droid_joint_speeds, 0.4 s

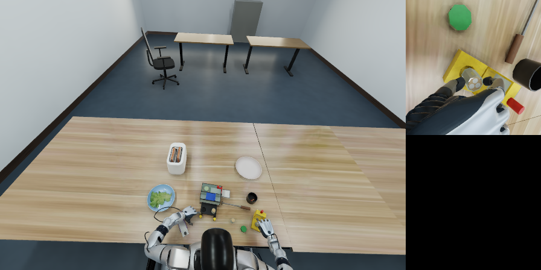R joints 29 -66 8 11 -43 -13 -38, 211 -315 55, 38 11 -92, 89 21 40, 27, tips 7 78 134, 7 119 135, -5 80 89, -20 82 88, -33 86 82. L joints -15 51 -39 10 30 -29 -10, 223 97 17, -30 -37 -88, 77 -63 1, 70, tips -11 59 136, -15 146 129, 7 81 87, 20 83 85, 34 87 79. Camera -50 65 1147, 68 1 -74, 6 -100 3

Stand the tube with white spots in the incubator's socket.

[-0.05, 0.03, 0.04, 0.08, -0.03, -0.02, -0.04, 0.89, 0.000, 0.000, 0.000, 0.000, 0.000, 0.000, 0.000, 0.000, 0.000, 0.000, 0.000, 0.000, 0.000, 0.000, 0.000, 0.00, 0.00, 0.00, 0.00, 0.00, 0.00, 0.00, 0.23, 0.000, 0.000, 0.000, 0.000, 0.000, 0.000, 0.000, 0.000, 0.000, 0.000, 0.000, 0.000, 0.000, 0.000, 0.000]
